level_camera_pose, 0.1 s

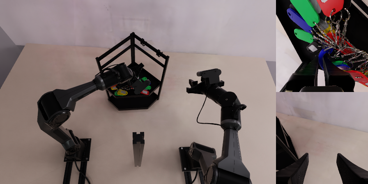R 276 644 435, -20 56 80, 97 1 23, 53. L -25 705 493, 10 85 51, -74 41 -54, 8. Camera 911, 1 87 50, 100 -1 0
R569661359480556580597501523053 L494676373510585551426541446008

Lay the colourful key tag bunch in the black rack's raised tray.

R569661359480556580597501523054 L495674375513584554427544448000
